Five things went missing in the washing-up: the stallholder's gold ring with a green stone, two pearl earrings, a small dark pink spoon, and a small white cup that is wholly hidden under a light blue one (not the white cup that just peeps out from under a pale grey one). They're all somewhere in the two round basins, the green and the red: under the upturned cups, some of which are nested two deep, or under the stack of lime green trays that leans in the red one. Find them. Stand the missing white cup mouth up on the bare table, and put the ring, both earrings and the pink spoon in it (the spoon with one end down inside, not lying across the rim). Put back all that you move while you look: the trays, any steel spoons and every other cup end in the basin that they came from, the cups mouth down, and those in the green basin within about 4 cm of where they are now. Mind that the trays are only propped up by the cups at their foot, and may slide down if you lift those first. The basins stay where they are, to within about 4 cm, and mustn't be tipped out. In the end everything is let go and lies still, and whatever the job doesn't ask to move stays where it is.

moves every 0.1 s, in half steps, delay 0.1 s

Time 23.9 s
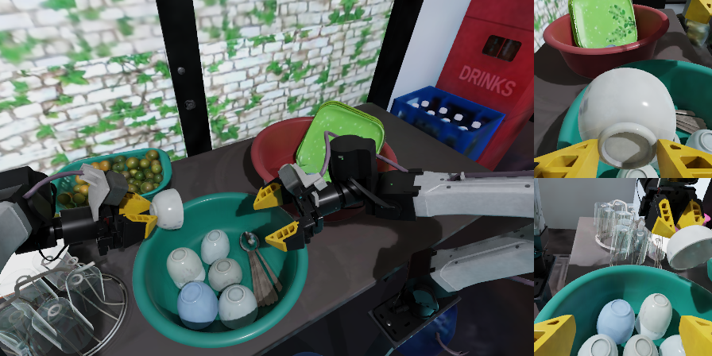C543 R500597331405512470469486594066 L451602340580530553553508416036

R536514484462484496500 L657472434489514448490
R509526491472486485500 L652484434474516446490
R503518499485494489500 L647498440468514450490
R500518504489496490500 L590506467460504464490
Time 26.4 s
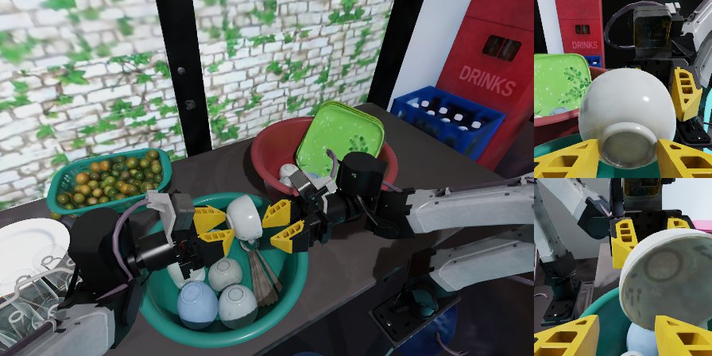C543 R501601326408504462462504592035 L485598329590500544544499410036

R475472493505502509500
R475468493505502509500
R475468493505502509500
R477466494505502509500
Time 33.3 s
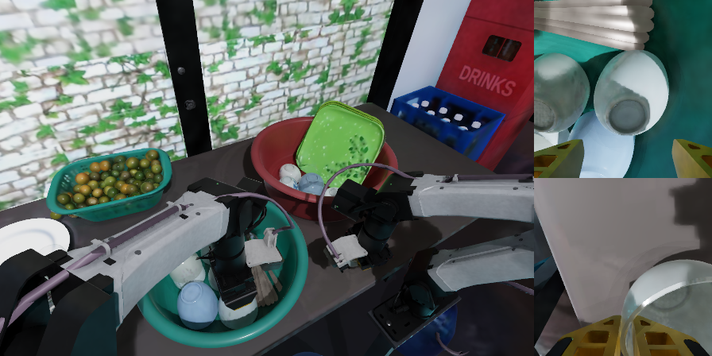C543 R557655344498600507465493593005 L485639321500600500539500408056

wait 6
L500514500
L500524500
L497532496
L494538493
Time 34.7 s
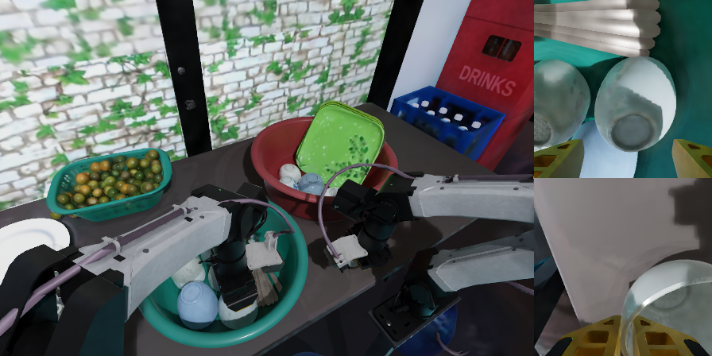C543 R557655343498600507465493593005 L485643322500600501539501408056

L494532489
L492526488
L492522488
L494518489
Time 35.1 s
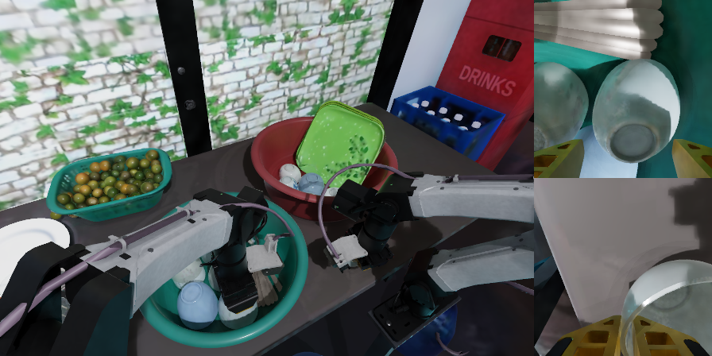C543 R557655343498600507465493593005 L485645322500600500539500408056

L493518490
L493516490
L493516490
L495512491
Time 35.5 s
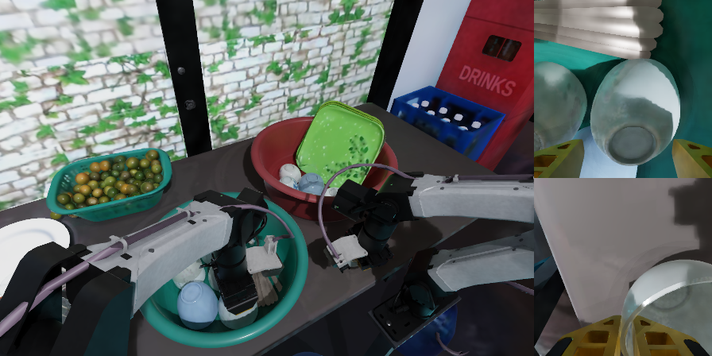C543 R557655343498600507465493593005 L485646321500600500539500408056

L497508496
L498504499
hold
hold
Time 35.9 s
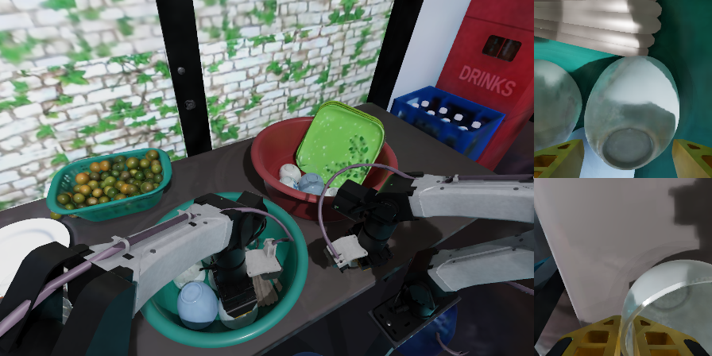C543 R557655343498600507465493593005 L485647320499600499539499408056

hold
hold
L500500500500500500460
L500500500500500500460
L500500500500500500461
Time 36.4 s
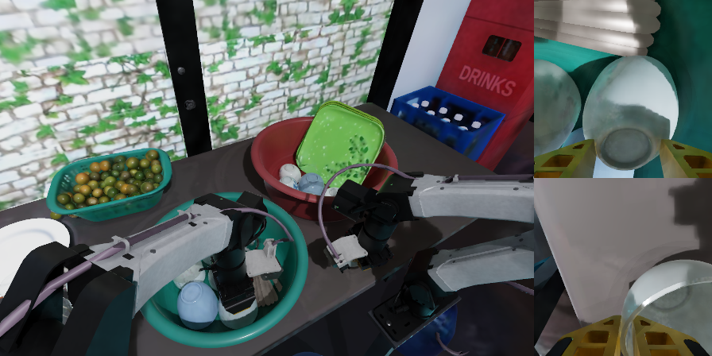C543 R557655343498600507465493593005 L485647320499600499539499408040

L500500500500500500461
L500500500500500500461
hold
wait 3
R500500500500500500525
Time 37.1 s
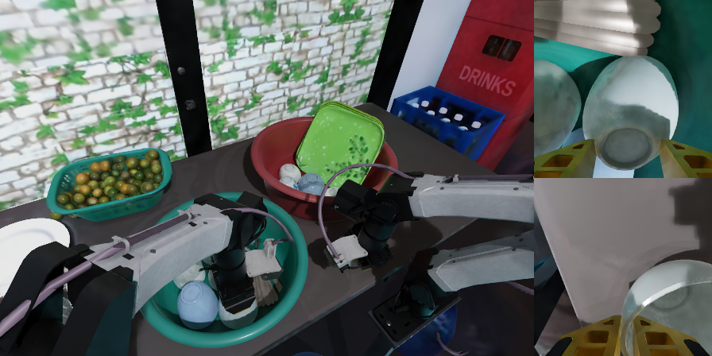C543 R557655343498600507465493593005 L485647320499600499539499408040

R500500500500500500525
R496496505501500503514
R493494506
R493494506
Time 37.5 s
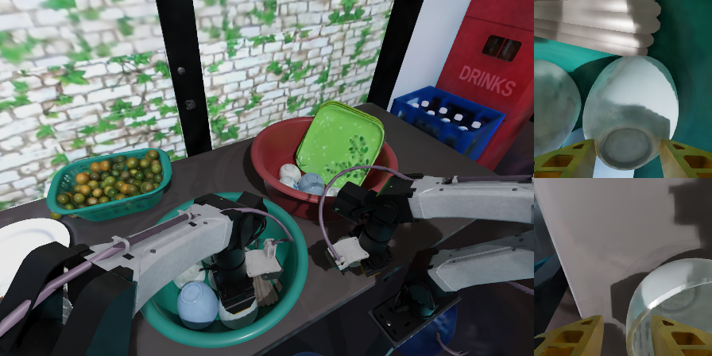C543 R558656343500600506465494593029 L485647320499600499539499408040

R493494506
R493464506 L505486509504500497490
R493434506 L509470518506500496490
R486424511504500506500 L511464523509500495490
R480410515507500510500 L510434522509500495490
R486400511506500507500 L509410518507500494490
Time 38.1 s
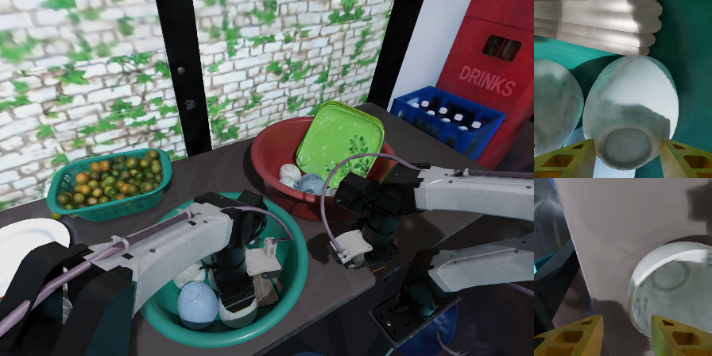C543 R559648342502600505464496593030 L485646321499600500539500408040

R483388512507500510500 L509380513509500495490
R482384514507500510500 L509362513511500494490
R486420511507500510500 L497388507510500498490
R487458509506500507500 L486420502508500502490
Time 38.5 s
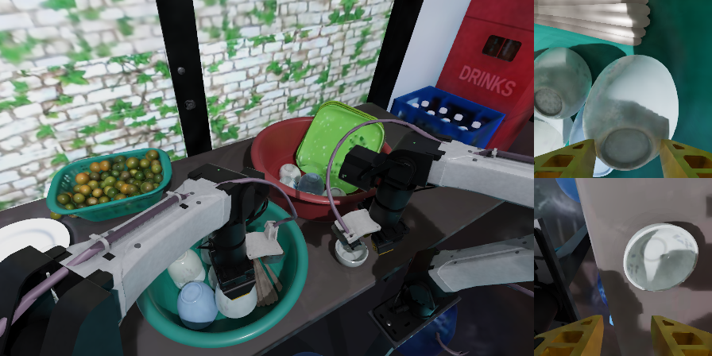C543 R558632343501600506464495593030 L485632321498600497539498408040

R493486506 L477448492505500504490
R494488504 L477456494505502504490
R493488506 L478456499507502503490
R493488506 L480454500507502503490
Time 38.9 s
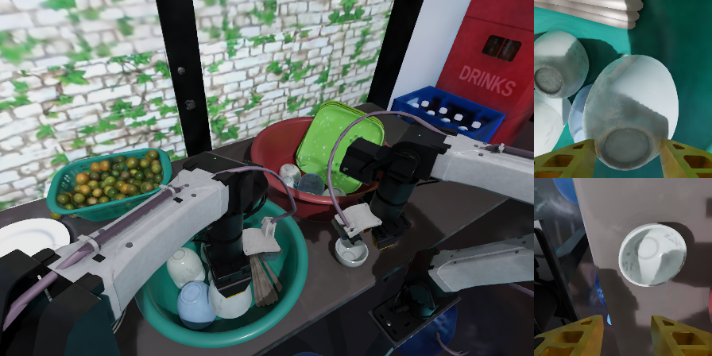C543 R558629343500600506464494593030 L482628319494600493540496408040

R494492504 L482454501508502502490
R497496501 L484456501508502502490
L482458501508502502490
L486458502509502500490
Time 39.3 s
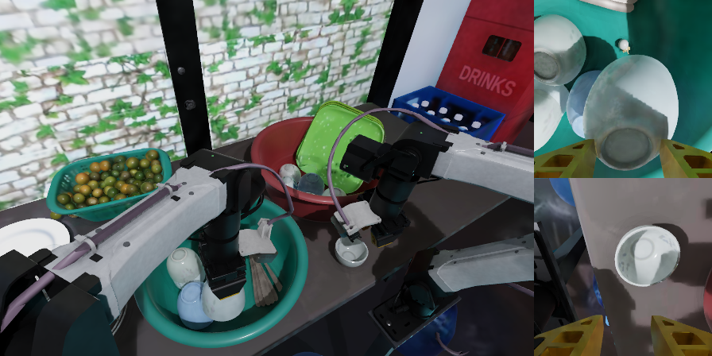C543 R557628344499600507465493593030 L480627317490599491539496408040

L489460504510500498490
L495462506511500496490
L497462507511502496490
L497462505511502496490
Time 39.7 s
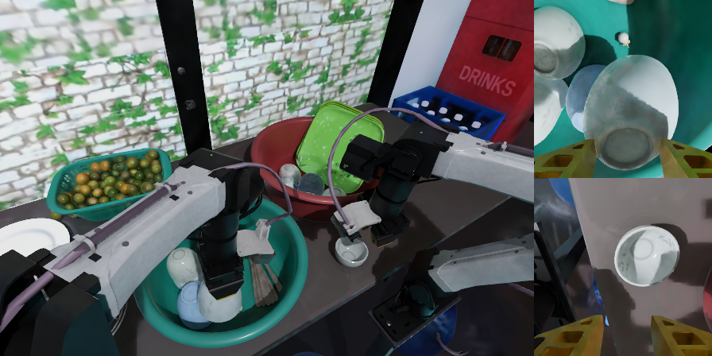C543 R557628344499600507465493593030 L479627317489599490540496408040

L497462505511502496490
L497468505511500496490
L496480503506500496490
L497492501
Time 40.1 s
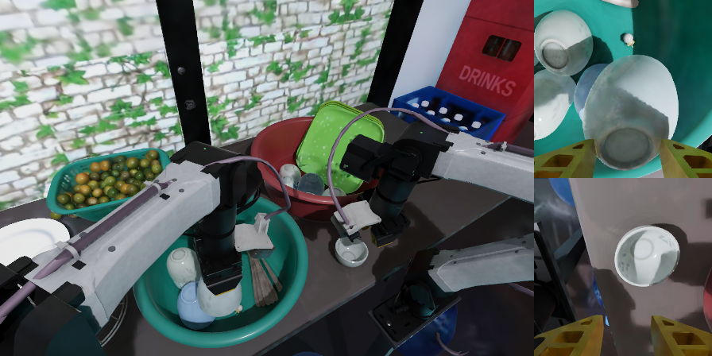C543 R557628344499600507465493593030 L478623318490599495539499408040

hold
hold
hold
R486476496499500502506 L479492517502500501490
R473454492498498504506 L455484534504500500490
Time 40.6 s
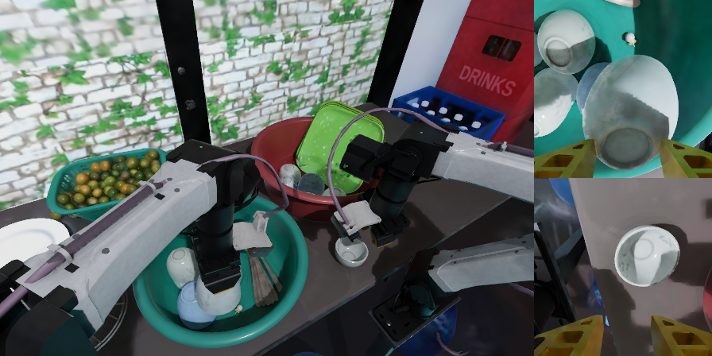C543 R557628343499600507464493593031 L478622318491599495539499408040

R464448492 L445482543506500501490
R448470484496500505500 L442484544505504503490
R431490477493502506500 L445488543505506504490
R423502471490502507500 L443490546503506504490
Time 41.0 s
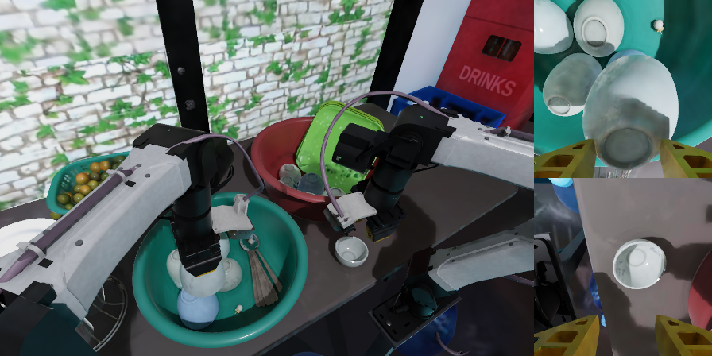C543 R551620341497600506461493592035 L469617325492600501541504409040

R417502470492504507500 L440496547501506503490
R414500471491504509500 L440500549500506504490
R414500471491504509500 L442500548500506504490
R414502471491504509500 L442498548501506503490
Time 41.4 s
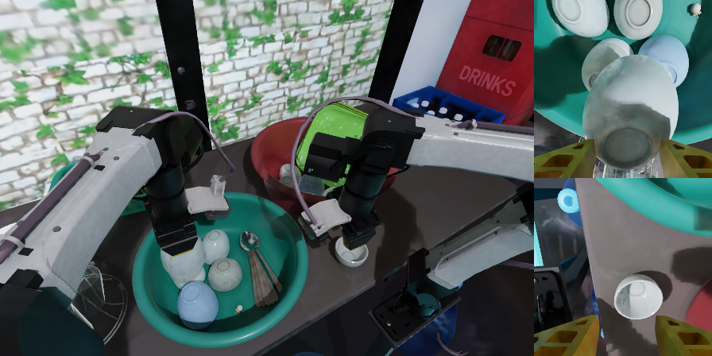C543 R539620337495600503458495591035 L460612331492599506541509409040

R414502471491502509500 L441498550
R414502471492502507500 L441500550499506502490
R414502471492500507500 L463510536497506501490
R414502471492500507500 L487518518496506500490
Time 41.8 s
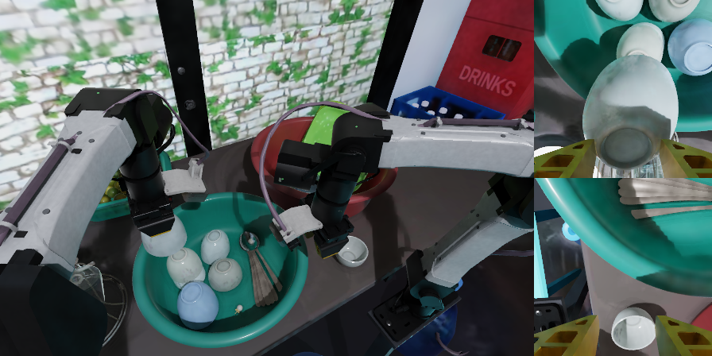C543 R523620332491600500457496590035 L448608340491599510541513410040

R414502471489500508500 L500520509494504499490
R413502468489500508500 L504522506494502499490
R413502468489498508500 L503522508494502499490
R413504468490498507500 L504522506493502501490
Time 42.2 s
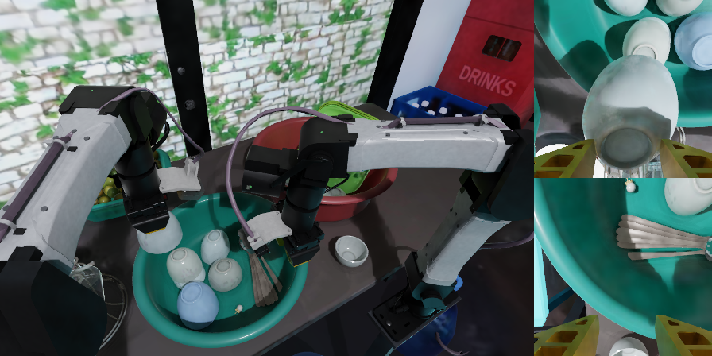C543 R509620327487599496456498590035 L447608340490599510539513409040

R413506468492498507500 L502520505
R411508468492498507500 L503512504
R415508469492498507500 L502504501
R431534477493498506500
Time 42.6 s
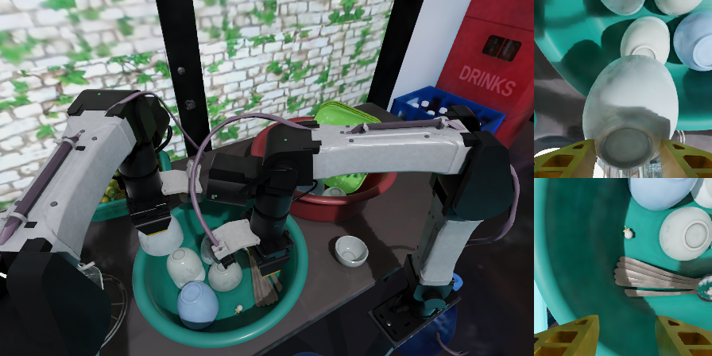C543 R495621322483598492454499589035 L447610341490599508539511409040

R449562483493498506500
R467574487494498499500
R493594490494500493500
R506608492496500489500
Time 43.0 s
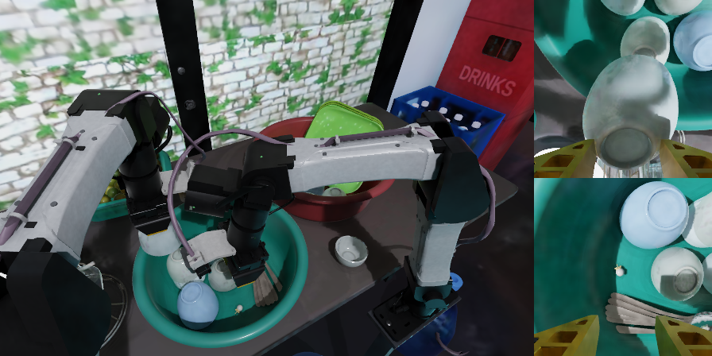C543 R484626320477597490453497588035 L447610341490599508539511409040

R516608494496500489500
R518584495498500490500
R517574497498500490500
R512566497497500492500
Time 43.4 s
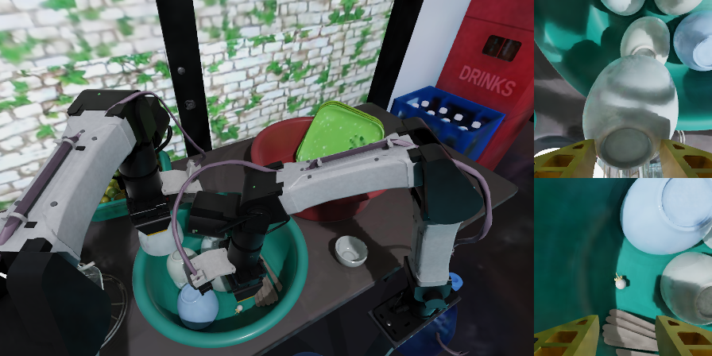C543 R484638320477597490453498588035 L447610341490599508539511409040

R514568498497500492500
R517564497498500490500
R517556497498500490500
R516550499497500492500
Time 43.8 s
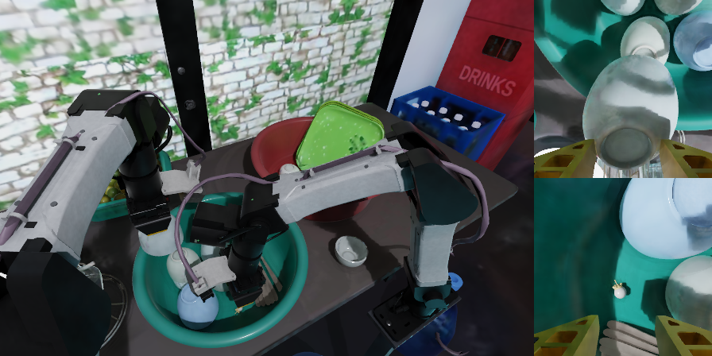C543 R484645319478597490453499588035 L447610341490599508539511409040

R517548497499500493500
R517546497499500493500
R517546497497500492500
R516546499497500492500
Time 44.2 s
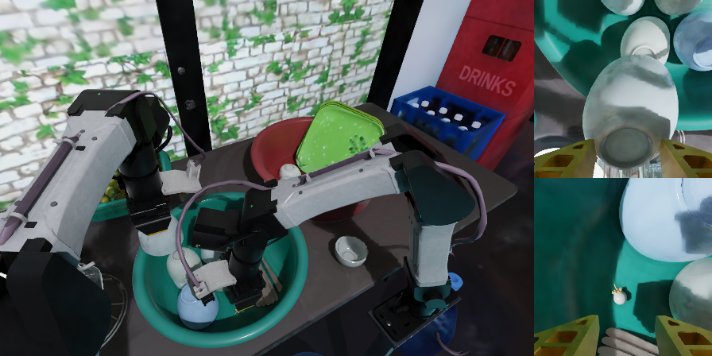C543 R484647319477597490453499588035 L447610341490599508539511409040

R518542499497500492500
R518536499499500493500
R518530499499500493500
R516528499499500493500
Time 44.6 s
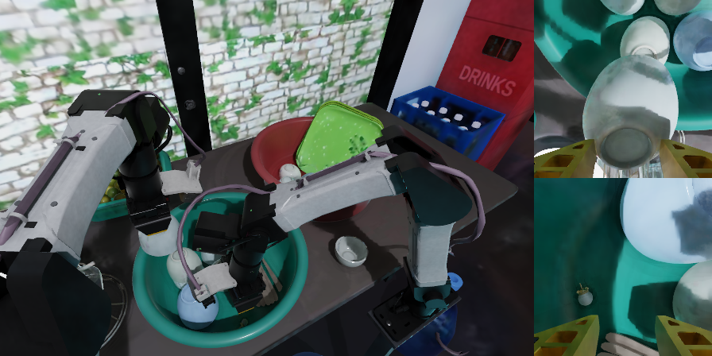C543 R484650319478597489453499588035 L447610341490599507539511409040

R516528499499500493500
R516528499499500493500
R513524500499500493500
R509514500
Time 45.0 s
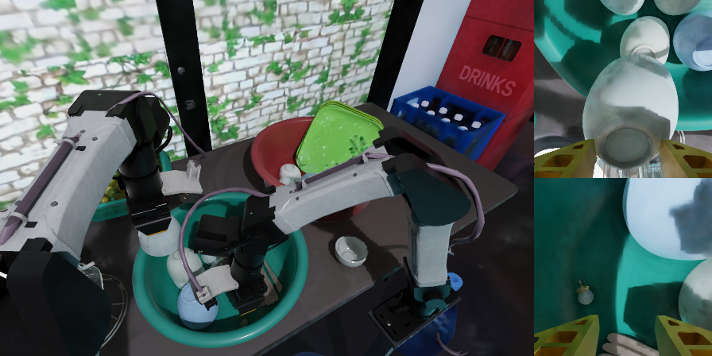C543 R485652319480597489453500588035 L447610341490599507539511409040

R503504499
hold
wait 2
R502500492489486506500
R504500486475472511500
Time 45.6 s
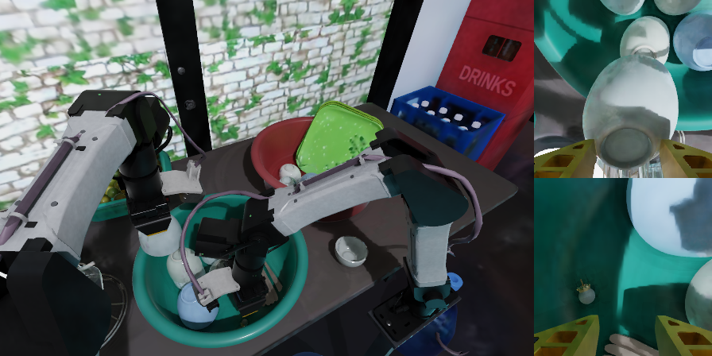C543 R486653319481598489453501588035 L447611341490599507539511409040

R509496480467460513500
R507490481464456516500
R505486476462452520500
R505486471459450523500
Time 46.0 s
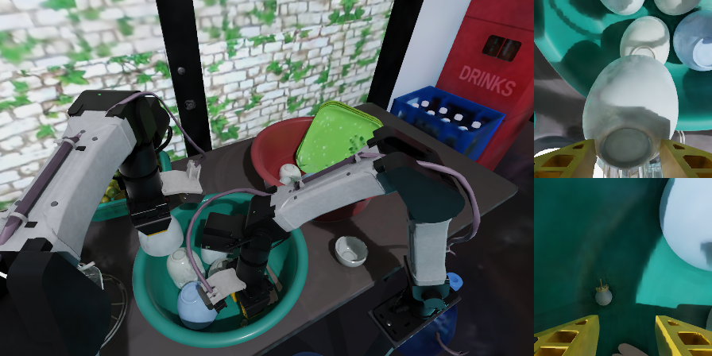C543 R488654316480593470439512578035 L447611341490599507539511409040

R505490469459450523500
R509492471458450520500
R508490477470462517500
R497484488482476516500
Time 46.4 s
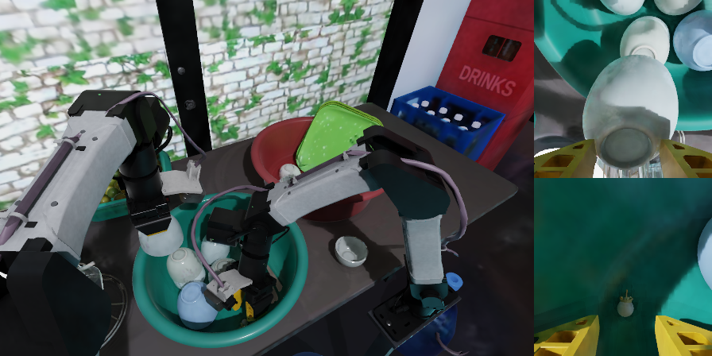C543 R489655312483584448423521560035 L447611341490599507539511409040

R489478495491486514500
R488482501493494510500
R487484505497496507500
R489484506497498505500
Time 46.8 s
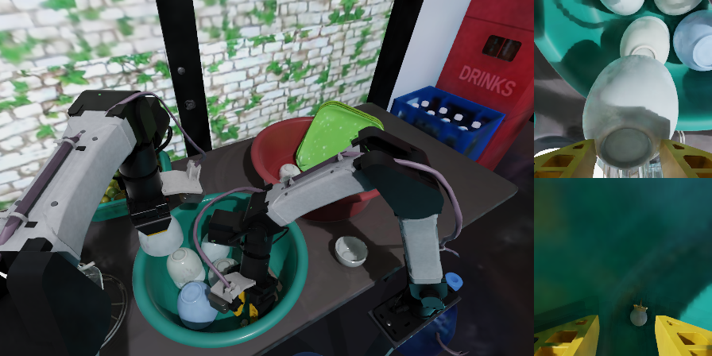C543 R490654310484580443418521553035 L447611341490599507539511409040

R488486508499498506500
R491490505
R495494502
hold
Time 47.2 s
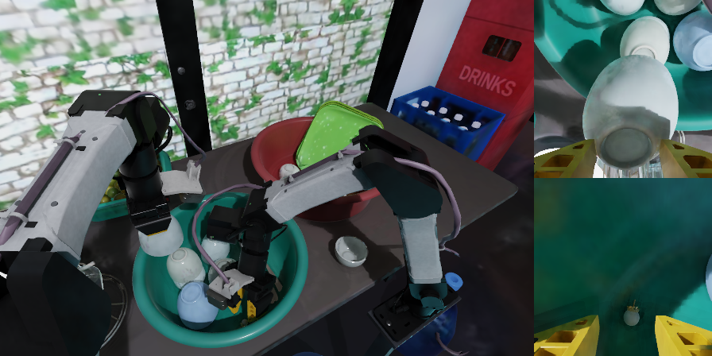C543 R489652311482579442417519552035 L447611341490599507539511409040

hold
hold
hold
R502514501500502500495
R504526502500502500495
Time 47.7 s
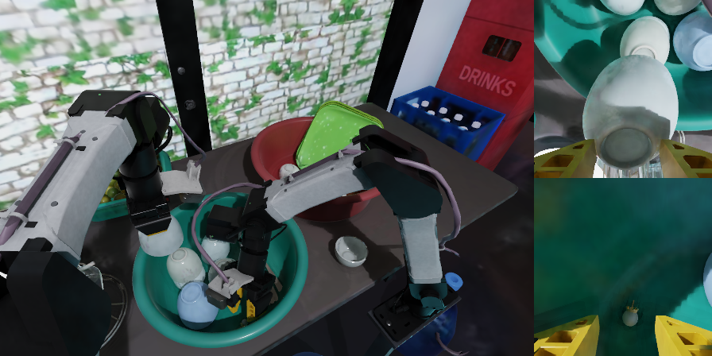C543 R488652311482579442417519552034 L447611341490599507539511409040

R509532500
R514538498499502493500
R518538495499500493500
R516538494499502493500
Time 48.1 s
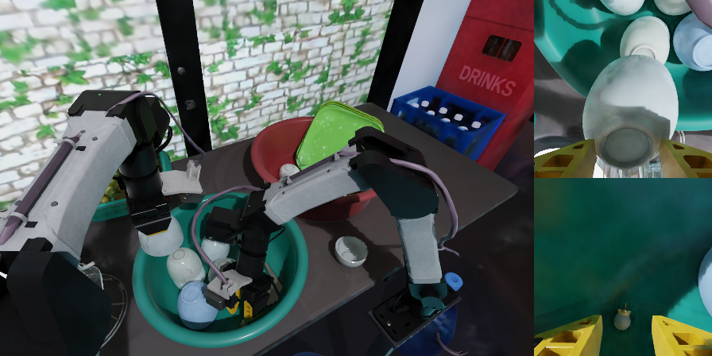C543 R487654311480579442416517552031 L447611341490599507539511409040

R519536493499502493500
R519536493499500493500
R519534491499500493500
R519528493499500493500
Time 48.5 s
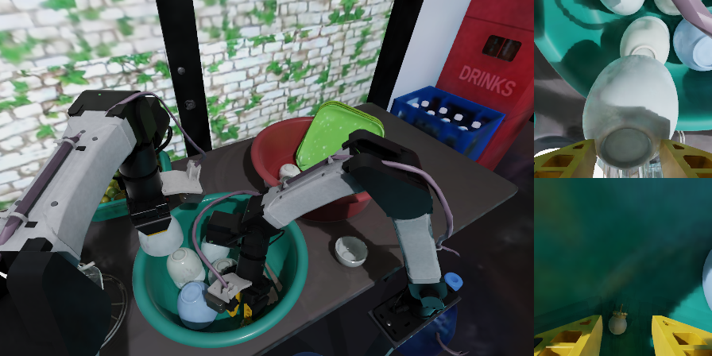C543 R487657311480579442416517552031 L447611341490599507539511409040

R519522493499502493500
R517520492
R517518492
R519518493499500493500
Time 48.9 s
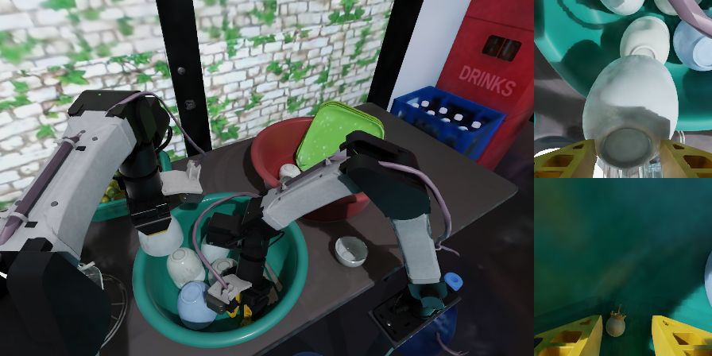C543 R487658311480579442416517552031 L447611341490599507539511409040

R519518493499500493500
R514514493
R509508495
R503504499
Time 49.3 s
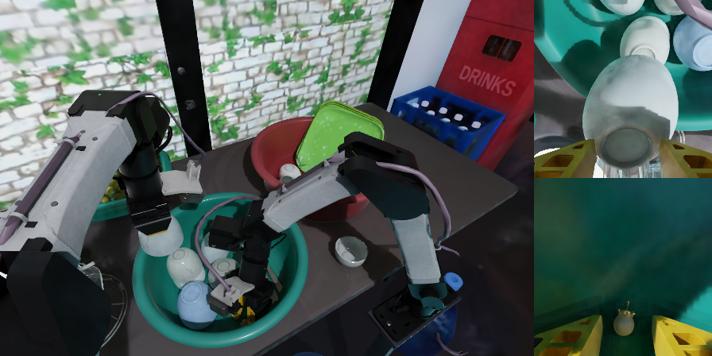C543 R489660311482579442417520552031 L447611341490599507539511409040

hold
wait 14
R503502499500500500495
R503502499500500500495
R504502500500500500493
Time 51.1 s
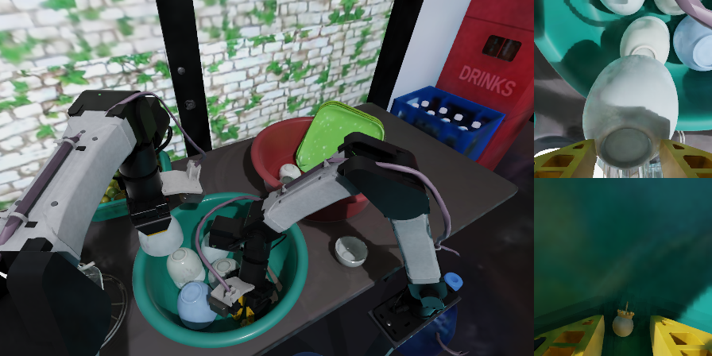C543 R488660311482579442417519552027 L447611341490599507539511409040

R504502500501500498493
R504500500501500498493
R504500502501500498493
R502500501501500498493
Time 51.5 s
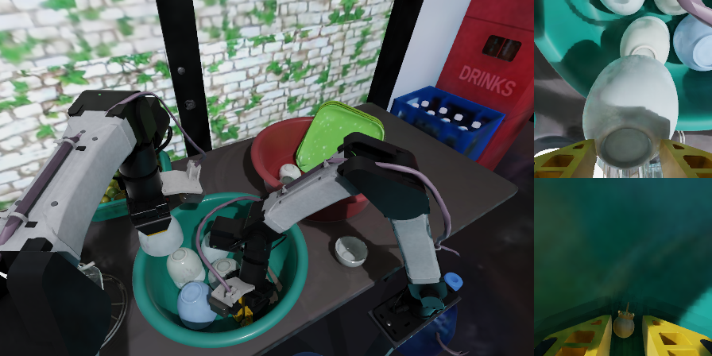C543 R489661311482579441417520552017 L447611341490599507539511409040

R499500502502500501493
R499498502502500501495
R499498502502500501495
R499498502502500501495
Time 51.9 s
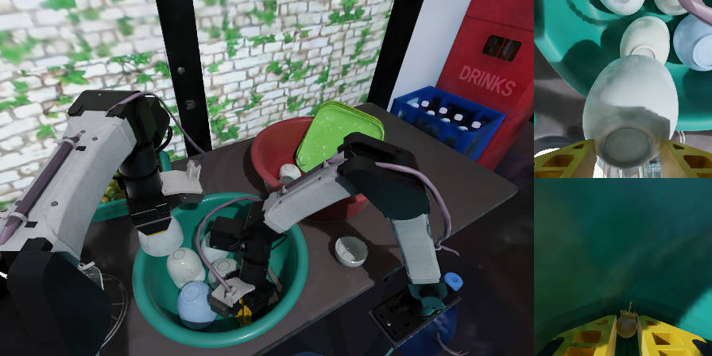C543 R489661311482579441417520552012 L447611341490599507539511409040

R499498502502500501495
R499498502502500501506
hold
hold
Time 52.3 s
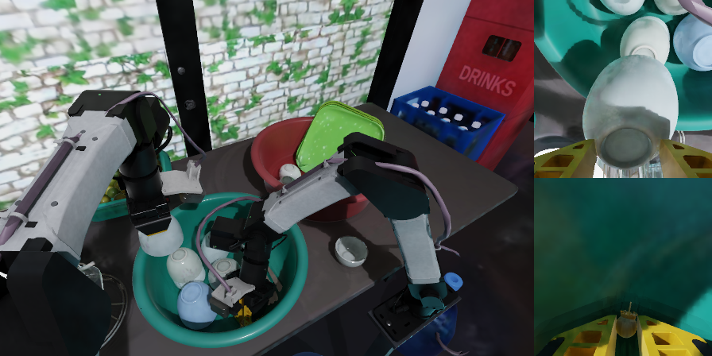C543 R489661311482579441417520552012 L447611341490599507539511409040

hold
R492490503
R485480504502500505500
R485464504
R485450504502500505500
R480420504504504506500
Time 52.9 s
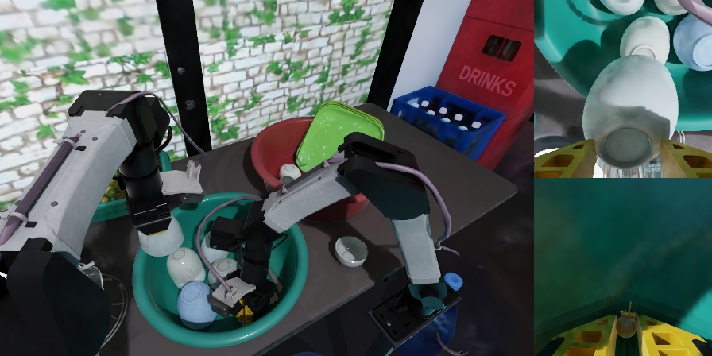C543 R490661311484580442418522552012 L447611341490599507539511409040

R470392504506506511500
R460368501506508516500
R465364504506512516500
R477372507506514511500
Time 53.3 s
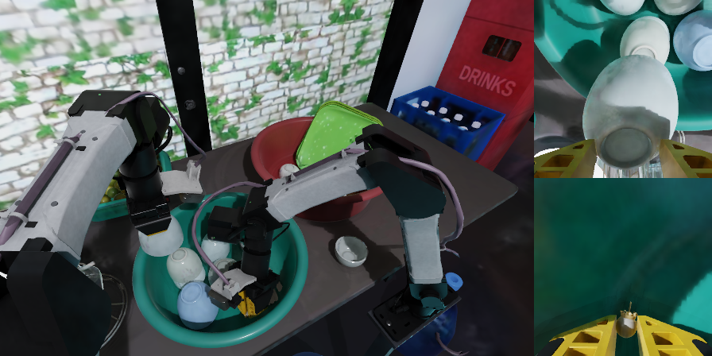C543 R491650312486583446420523556012 L447611341490599507539511409040

R485378508507514508500
R502390519510518507500
R518402528513520506500
R530412534514522504500
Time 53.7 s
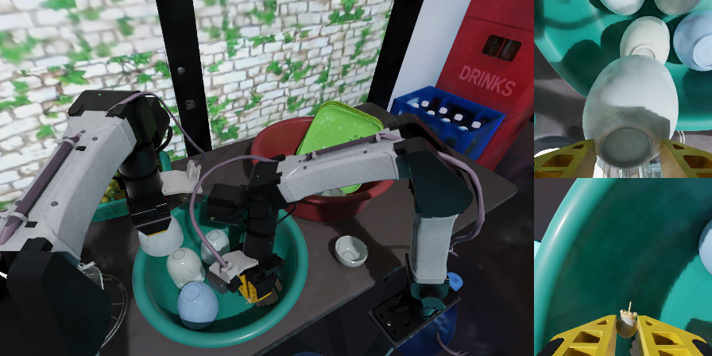C543 R494637314487587452426524563012 L447611341490599507539511409040

R538432542514524504500
R546450552514526502500
R561468555514526498500
R567480551513524495500
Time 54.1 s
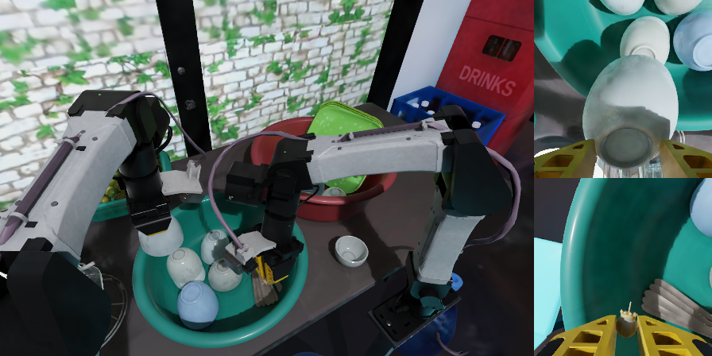C543 R501629319485590460432520571012 L447611341490599507539511409040

R567482551513524495500
R568482549513524495500
R569482550515524496500 L526500486499500497490
R569484550515522496500 L553500472498500495490
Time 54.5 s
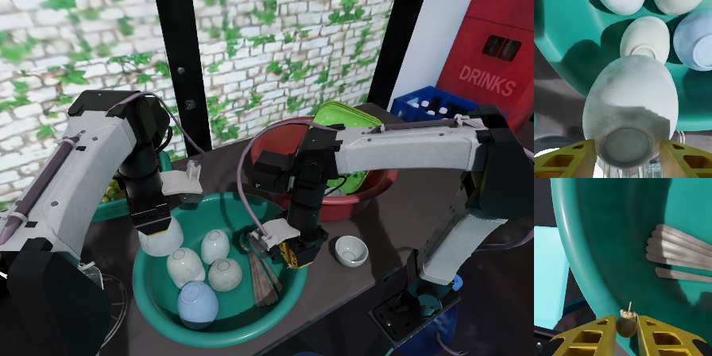C543 R516629328488595471445518581012 L447611341490599507539510409040

R569486550515522496500 L576496460499500493490
R568486549515522496500 L585482456503498493490
R569486550516522494500 L585472454507496490490
R569488550516520494500 L584472453506496487490
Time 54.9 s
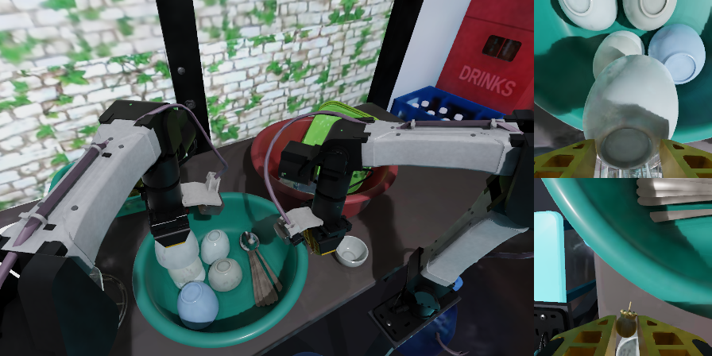C543 R528628335491598480457514589012 L457614335490599502537506407040

R569492550516520494500 L585476451504496486490
R569496550516518494500 L585480451504494486490
R570496548516516494500 L585480449504494486490
R566514544516514494500 L581490449500494487490
